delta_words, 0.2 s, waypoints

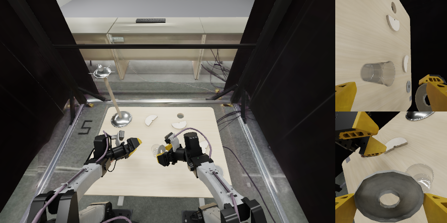R -29 677 307, -82 47 32, 52 40 75, 71. L -167 699 354, 73 41 55, 48 -87 1, 77. Camera 830, -1 76 64, 100 1 0

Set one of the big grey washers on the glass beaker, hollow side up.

R left 2 down 1 away 17 tipnear 2 cw 3 tipright 9 close 6 L left 23 down 7 away 16 tipaway 5 tipleft 15 close 1
